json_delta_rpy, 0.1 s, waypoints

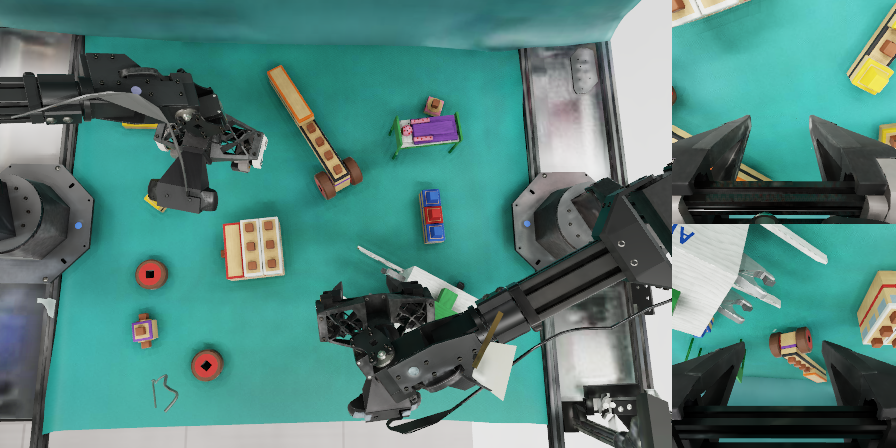R -118 -89 155, 45 3 -89, -12 99 -2, 65. L 90 131 116, -3 -4 -100, 19 98 -5, 47. Camera -145 -12 826, 18 -5 -98, 0 -100 5

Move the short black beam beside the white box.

{"right": {"position": {"x": -0.2, "y": -0.1, "z": 0.1}, "rotation": {"roll": 0.1, "pitch": -0.2, "yaw": 0.1}, "grip": 1.00}, "left": {"position": {"x": -9.9, "y": 50.0, "z": -10.0}, "rotation": {"roll": 0.9, "pitch": -1.3, "yaw": -10.3}, "grip": 0.73}}
